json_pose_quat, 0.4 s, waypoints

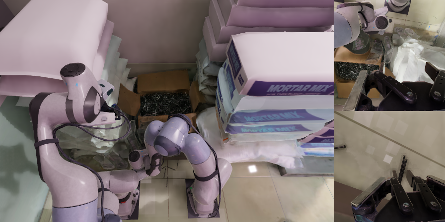R 163 169 22, 0 0 -100, -45 89 0, 28. L 231 260 679, 8 1 -100, -17 99 0, 88. Camera -176 0 1379, 54 -3 -84, -2 -100 2
{"right": {"position": [0.163, 0.169, 0.022], "rotation": [0.002, 0.231, -0.973, 0.001], "gripper": 0.028}, "left": {"position": [0.231, 0.260, 0.679], "rotation": [0.041, -0.086, 0.995, 0.003], "gripper": 0.088}}

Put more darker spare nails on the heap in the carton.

{"right": {"position": [0.163, 0.170, 0.015]}}
